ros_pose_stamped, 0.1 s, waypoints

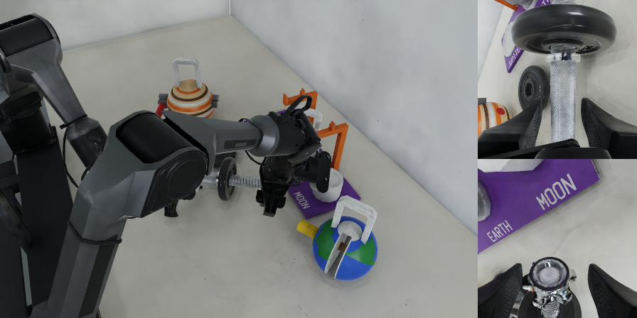R 413 -109 59, 4 37 -93, -60 -74 -32, 70. L 296 4 41, 74 28 -62, -39 -57 -72, 43. Camera 126 -558 669, 31 64 -71, 89 -45 -1
right_pose: {position: {x: 0.4126, y: -0.1091, z: 0.0593}, orientation: {x: -0.931, y: 0.312, z: 0.041, w: 0.187}}
right_gripper: {position: 0.0702}
left_pose: {position: {x: 0.2955, y: 0.0039, z: 0.0407}, orientation: {x: -0.828, y: 0.353, z: -0.315, w: 0.302}}
left_gripper: {position: 0.0428}

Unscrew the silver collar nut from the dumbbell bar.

right_pose: {position: {x: 0.4162, y: -0.1064, z: 0.0533}, orientation: {x: -0.927, y: 0.318, z: 0.038, w: 0.195}}
left_pose: {position: {x: 0.3000, y: 0.0039, z: 0.0367}, orientation: {x: -0.831, y: 0.353, z: -0.316, w: 0.292}}
left_gripper: {position: 0.0443}
